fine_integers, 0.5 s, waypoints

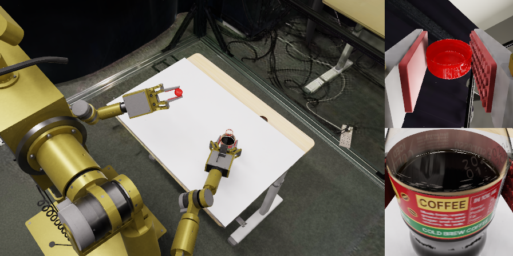R 587 -268 86, 82 46 -35, 49 -87 1, 62. L 480 -78 305, 80 -54 26, 21 65 73, 28. Camera -60 -743 1263, 40 43 -81, 74 -67 1
58729,-26836,8637,-22849,-6098,-15963,6176,48024,-7770,30531,8700,9867,2232,2814

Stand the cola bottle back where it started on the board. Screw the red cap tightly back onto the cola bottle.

58729,-26837,8629,-22850,-6105,-15965,2144,47696,749,35606,2644,12888,-2814,1716
